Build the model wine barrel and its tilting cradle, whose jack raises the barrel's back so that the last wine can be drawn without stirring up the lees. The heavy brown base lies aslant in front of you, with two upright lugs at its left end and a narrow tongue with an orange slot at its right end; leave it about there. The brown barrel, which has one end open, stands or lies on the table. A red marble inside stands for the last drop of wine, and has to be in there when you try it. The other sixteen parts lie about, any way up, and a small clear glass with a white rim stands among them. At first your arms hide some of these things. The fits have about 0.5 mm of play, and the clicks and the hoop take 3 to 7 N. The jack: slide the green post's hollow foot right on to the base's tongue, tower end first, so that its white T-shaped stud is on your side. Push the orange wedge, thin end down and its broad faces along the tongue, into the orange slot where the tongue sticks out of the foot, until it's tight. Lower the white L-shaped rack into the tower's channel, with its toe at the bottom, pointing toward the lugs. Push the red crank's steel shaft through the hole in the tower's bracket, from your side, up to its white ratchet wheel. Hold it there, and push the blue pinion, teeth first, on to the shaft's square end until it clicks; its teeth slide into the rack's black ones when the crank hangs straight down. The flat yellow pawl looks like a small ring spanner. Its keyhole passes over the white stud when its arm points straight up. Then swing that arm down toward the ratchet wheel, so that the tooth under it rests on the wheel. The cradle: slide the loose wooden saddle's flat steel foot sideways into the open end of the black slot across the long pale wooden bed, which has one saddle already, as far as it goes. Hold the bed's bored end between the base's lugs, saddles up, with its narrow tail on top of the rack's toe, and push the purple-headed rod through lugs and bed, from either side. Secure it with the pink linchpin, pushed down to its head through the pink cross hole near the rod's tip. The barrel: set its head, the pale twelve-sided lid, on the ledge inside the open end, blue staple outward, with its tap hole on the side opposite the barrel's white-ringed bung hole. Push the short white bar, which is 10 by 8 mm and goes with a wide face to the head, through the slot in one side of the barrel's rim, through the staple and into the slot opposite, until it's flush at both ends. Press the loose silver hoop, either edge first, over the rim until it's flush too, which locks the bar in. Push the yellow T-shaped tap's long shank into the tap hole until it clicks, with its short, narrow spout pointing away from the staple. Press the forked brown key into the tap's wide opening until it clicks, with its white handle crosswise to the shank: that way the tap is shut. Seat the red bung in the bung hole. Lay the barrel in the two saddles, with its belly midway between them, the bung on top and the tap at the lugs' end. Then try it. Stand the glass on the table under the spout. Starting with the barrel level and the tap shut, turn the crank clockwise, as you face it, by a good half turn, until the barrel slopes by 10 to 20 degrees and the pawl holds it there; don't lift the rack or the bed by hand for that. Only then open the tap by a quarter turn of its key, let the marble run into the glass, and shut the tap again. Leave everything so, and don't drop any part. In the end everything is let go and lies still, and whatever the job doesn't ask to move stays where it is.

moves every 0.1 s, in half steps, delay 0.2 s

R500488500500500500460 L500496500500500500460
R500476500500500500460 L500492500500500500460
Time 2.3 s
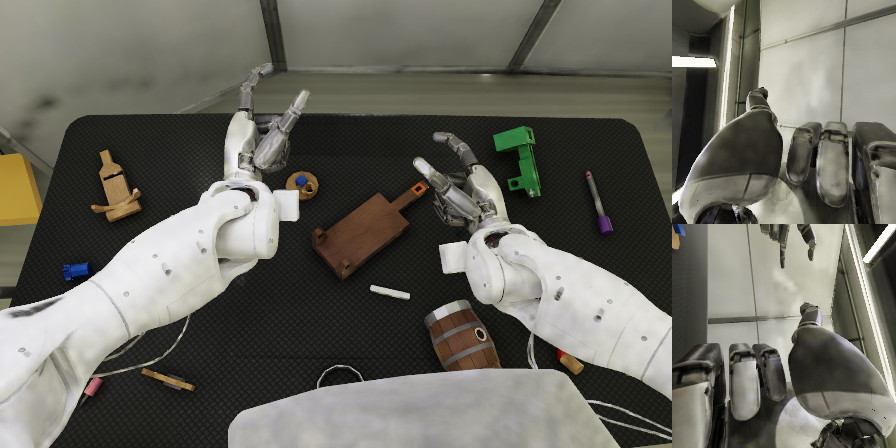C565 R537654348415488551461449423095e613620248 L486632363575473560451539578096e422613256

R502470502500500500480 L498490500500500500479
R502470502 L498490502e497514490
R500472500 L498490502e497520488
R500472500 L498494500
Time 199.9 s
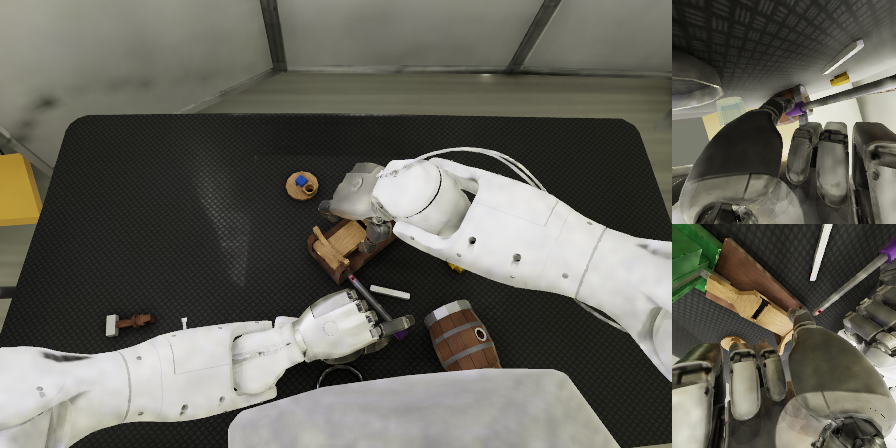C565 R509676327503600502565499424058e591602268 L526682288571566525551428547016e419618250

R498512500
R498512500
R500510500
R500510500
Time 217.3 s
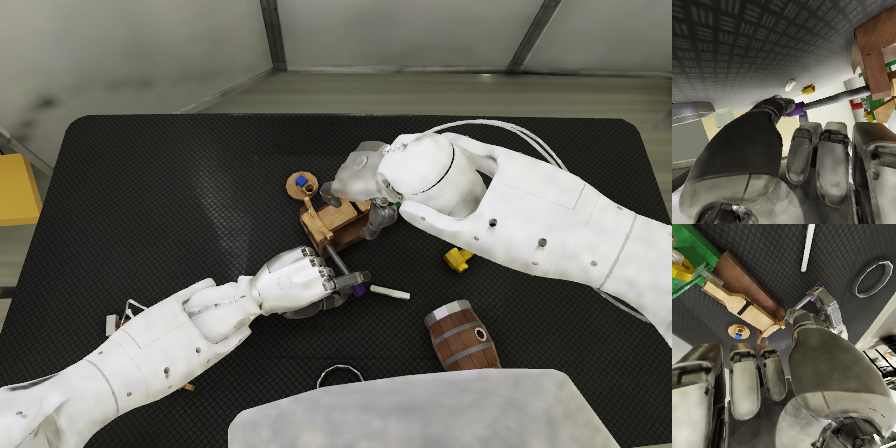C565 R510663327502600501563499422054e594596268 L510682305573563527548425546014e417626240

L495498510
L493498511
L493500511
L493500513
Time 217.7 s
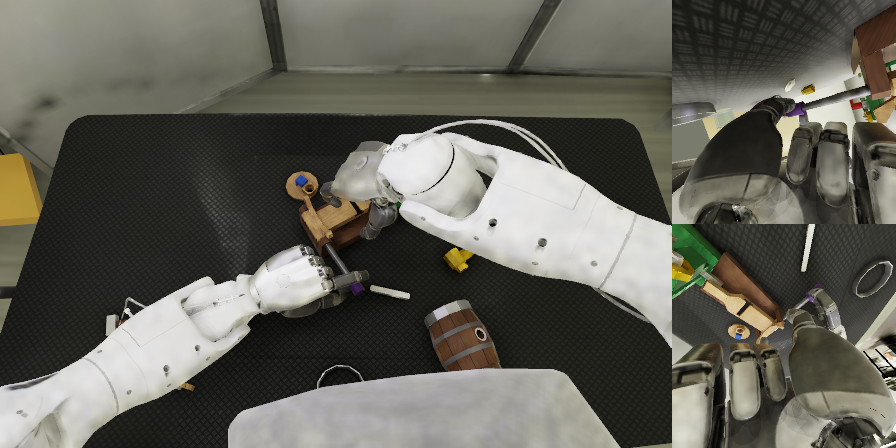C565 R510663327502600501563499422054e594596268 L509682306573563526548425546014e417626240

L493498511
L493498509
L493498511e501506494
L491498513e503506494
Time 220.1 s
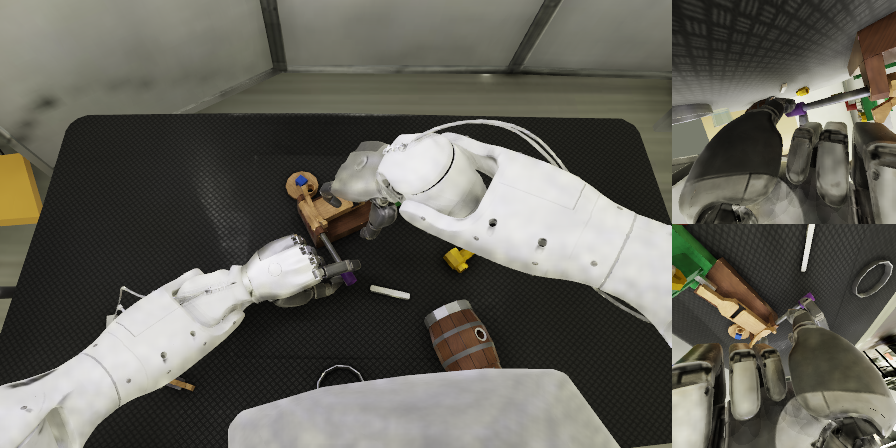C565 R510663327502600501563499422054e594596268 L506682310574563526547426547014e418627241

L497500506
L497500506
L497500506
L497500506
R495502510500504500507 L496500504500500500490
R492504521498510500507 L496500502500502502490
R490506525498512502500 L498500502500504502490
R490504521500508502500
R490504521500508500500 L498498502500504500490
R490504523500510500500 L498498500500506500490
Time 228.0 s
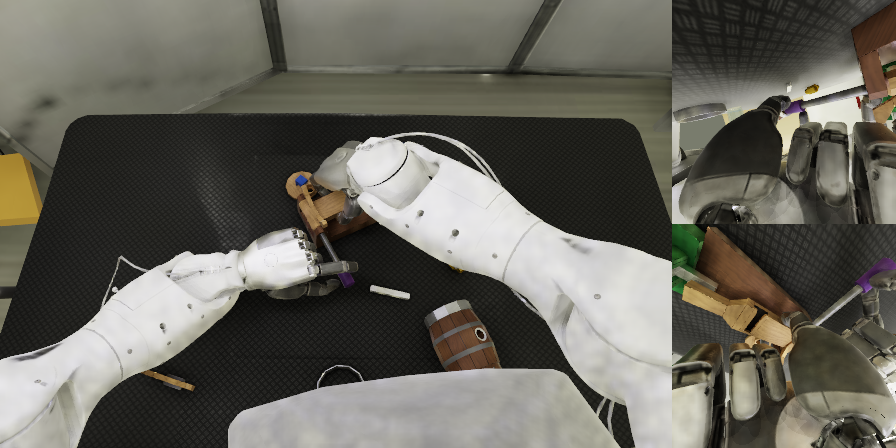C565 R502682342500600499546499411039e573608270 L504681309575564515555426539026e420623247

L492496499
L494496499500500500511
L494494499500500500511
R502500500500502500490 L492494499500500500506
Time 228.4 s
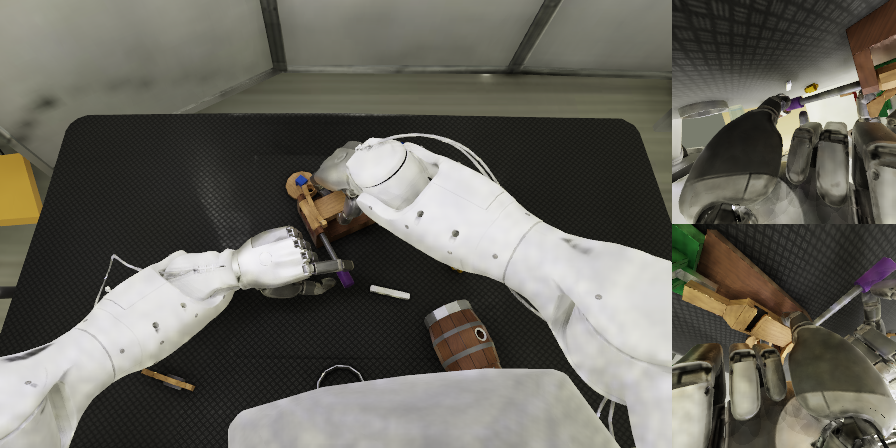C565 R502682342501600499545499411039e573608270 L503680309575564515555426539026e419622247

L492496499
L494496499
L494496499
R502500500500502500490 L494496499
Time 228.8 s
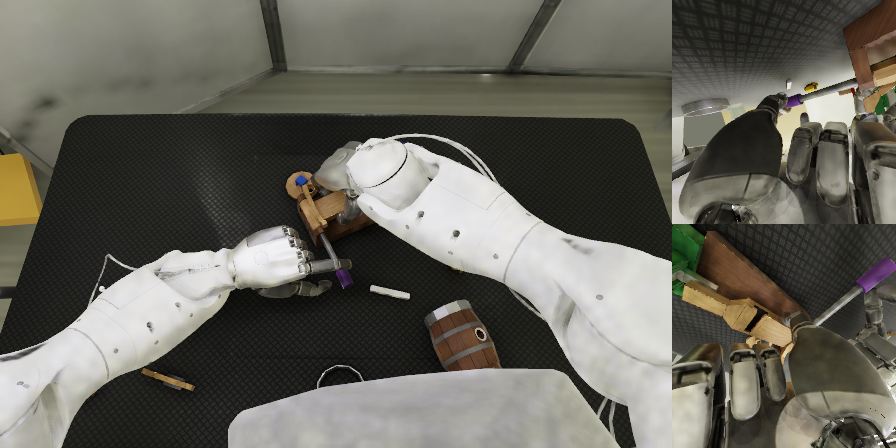C565 R503682342501600499544498410039e573608270 L501679309575564515555426539035e417621246

L494496499
L494496499
L494496499
R500500498500502498490 L494494499
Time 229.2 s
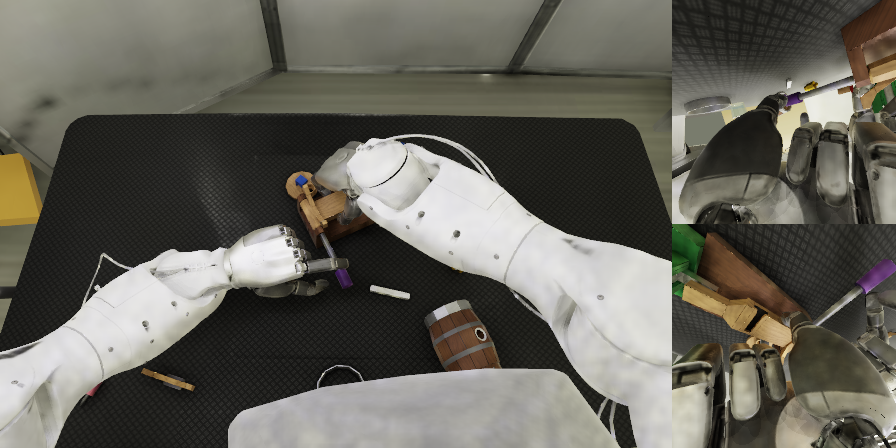C565 R503682342501600499544498410039e573608270 L500678309575564515555426539035e416619247

L494494499
L496496500
hold
hold
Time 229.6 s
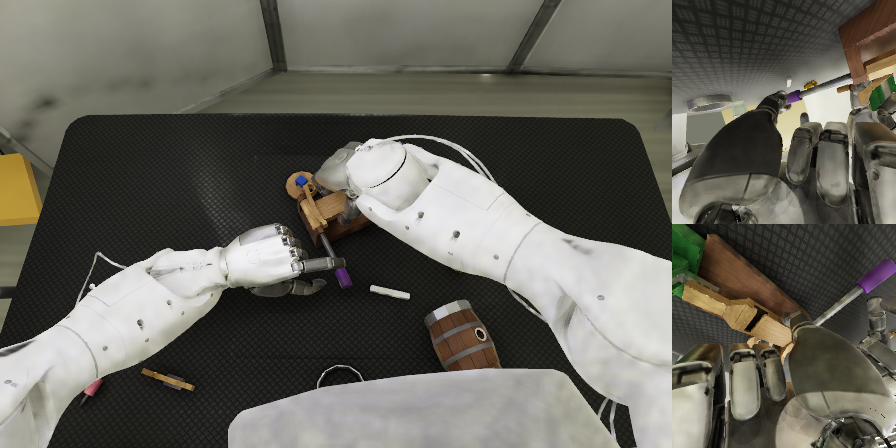C565 R503682342502600499543498410039e573608270 L499677309575564515555426539035e416618247

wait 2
L504504498510498503500
L510508497517494508500
L510508497515494507500e492494495
L506506497515496507500
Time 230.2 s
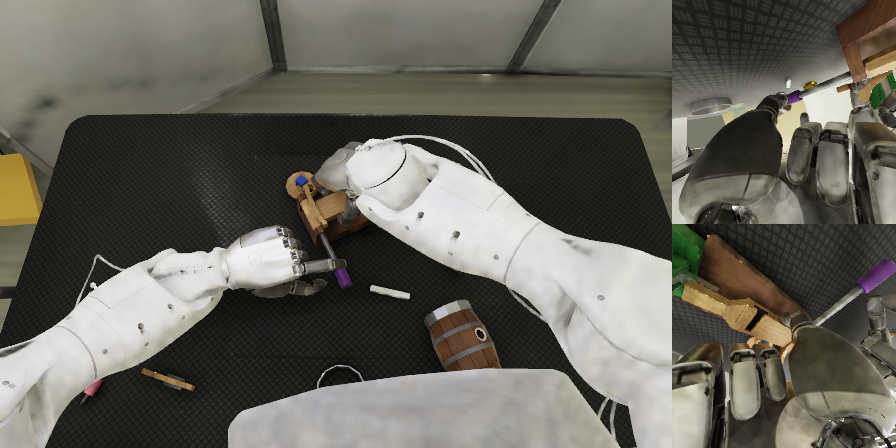C565 R503682342502600499543498410039e573608270 L499677309574565518556426537035e415617247

L508504497515496507500
L508506497514494505500
L506506499512494505500
L504506500506498503495
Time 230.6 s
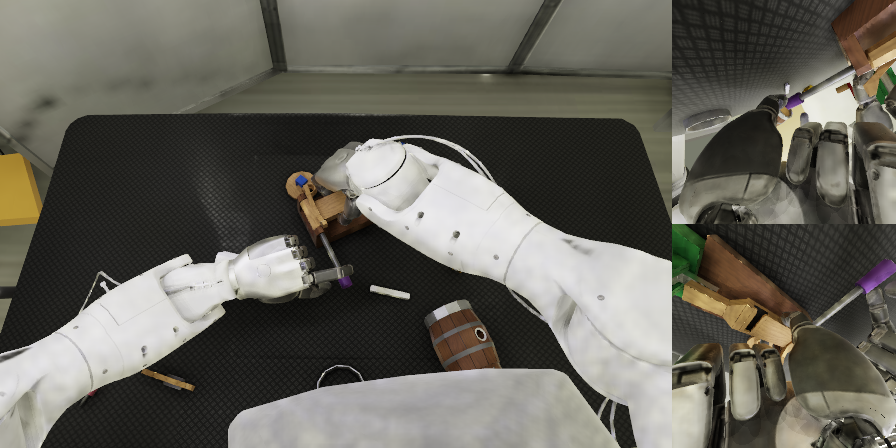C565 R503682342502600499543498410039e573608270 L501679308569566530559425529035e414617245

L504504502502500500495e505516492
L508504501e505516492
L506508501
L506506503
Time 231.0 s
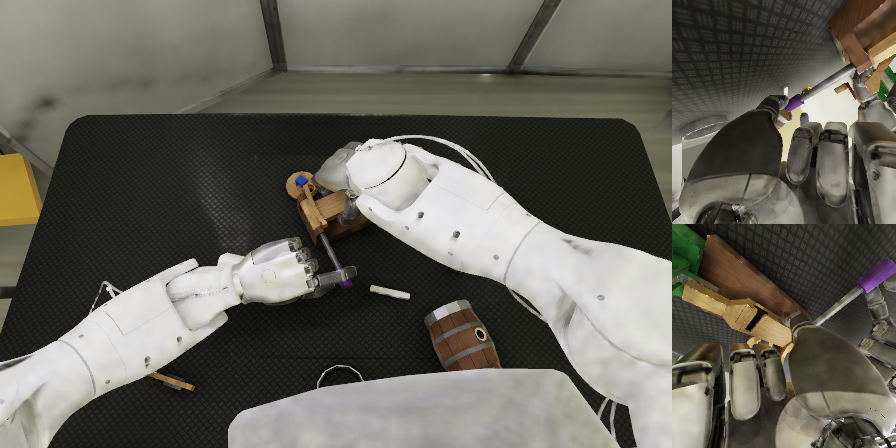C565 R503682342502600499543498410039e573608270 L502679308568565533560424527034e413619244

L504504502
L504504500
L506504501
L506504503
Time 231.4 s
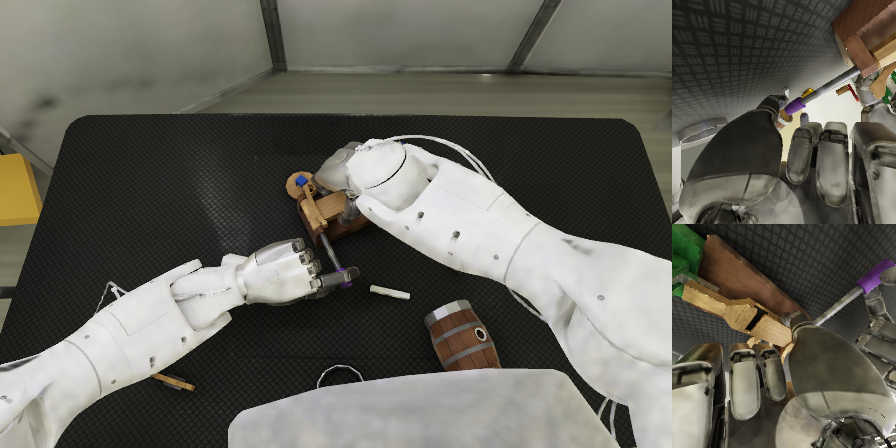C565 R503682342502600499543498410039e573608270 L503681308568566533560425527033e415620244

L504502500500500500495
L504500498500500500495e499510490
L504500498500500500489e499512490
L504502496498500500489
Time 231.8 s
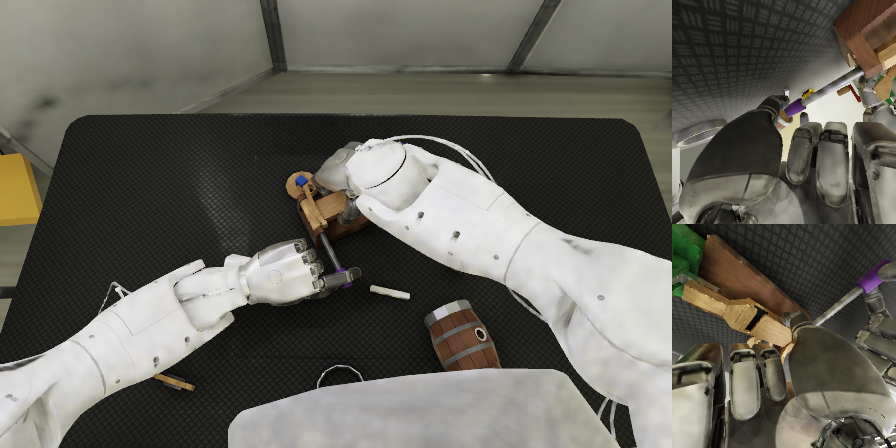C565 R503682342502600499543498410039e573608270 L504681309568566533560424527029e415621244

L502502496498500500489
L500502498500500500492
L500502500500500500493
L500500500500500500495
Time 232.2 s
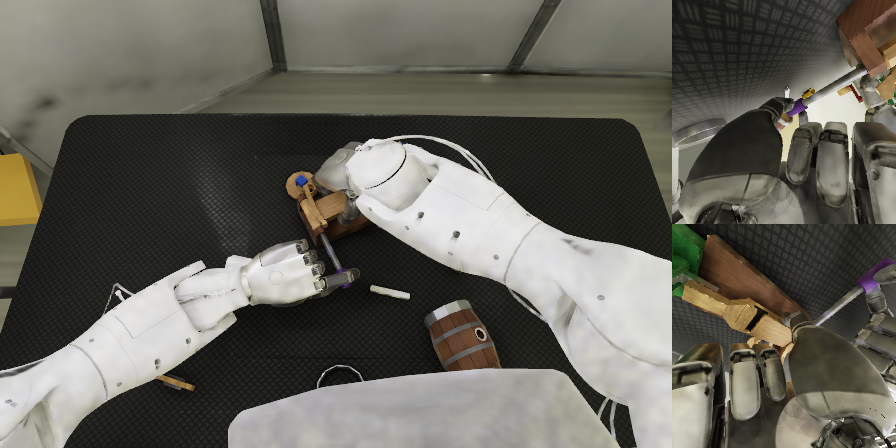C565 R503682342502600499543498410039e573608270 L505682308568566533560425528016e415622243

L500500500500500500495
L500500500500500500505
L500498500498500500500
L500496500496500502500
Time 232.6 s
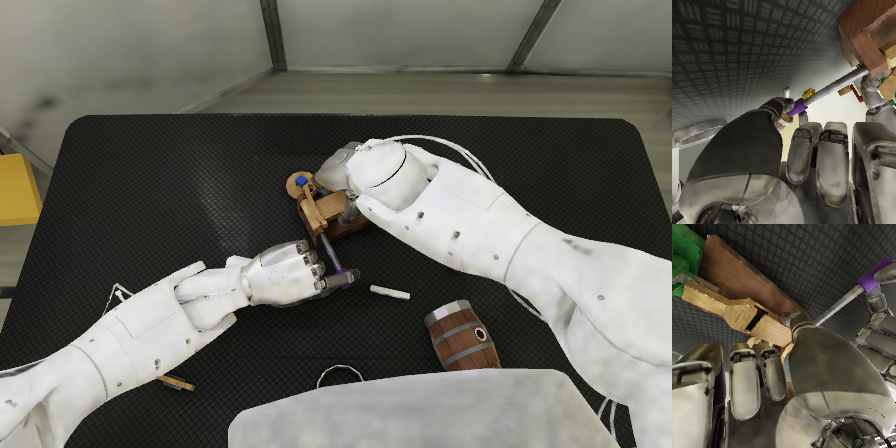C565 R503682342502600499543498410039e573608270 L505682308568566533560425528016e415622243

L498498504
L495500506
L497500506
L497498508
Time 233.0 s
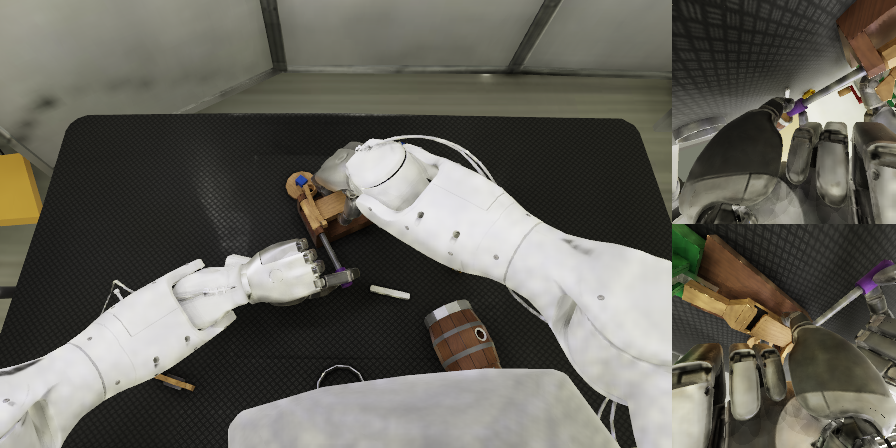C565 R503682342502600499543498410039e573608270 L505681308567567532560426529016e415622243

L497498506
L498498504
L497498506
L497500508
